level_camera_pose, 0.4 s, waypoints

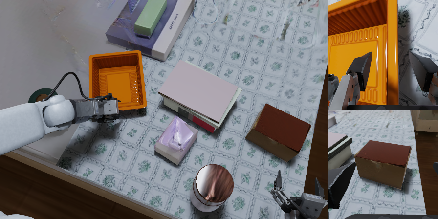R 373 802 198, 22 26 94, 97 0 -23, 98. L -166 954 481, 48 77 42, 12 42 -90, 52. Camera 1010, 0 89 45, 100 0 0
R593701300522526594597500477098 L458738370548577542512542410052

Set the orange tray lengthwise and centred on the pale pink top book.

L457744372548577543512542410052
